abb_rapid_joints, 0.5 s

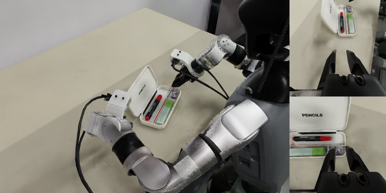R joints -45 -36 13 -11 102 75 -61, 323 -97 58, 58 20 -79, 32 -95 0, 22. L joints -34 69 -11 2 -24 28 -76, 286 178 86, 21 -67 -71, -95 -32 2, 25. Camera -132 557 677, 51 -56 -65, -74 -68 0
T_ROB_R: MoveAbsJ [-44.7,-35.5,12.8,-11.5,101.9,74.6,-60.9], vmax, fine, tool0;
T_ROB_R: g_MoveTo 22.2;
T_ROB_L: MoveAbsJ [-33.8,69.1,-11.2,2.5,-24.2,28.3,-76.3], vmax, fine, tool0;
T_ROB_L: g_MoveTo 25.0;

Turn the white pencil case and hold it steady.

T_ROB_R: MoveAbsJ [-42.6,-34.2,14.1,-12.2,96.7,74.0,-57.3], vmax, fine, tool0;
T_ROB_R: g_MoveTo 68.7;
T_ROB_L: g_MoveTo 24.4;
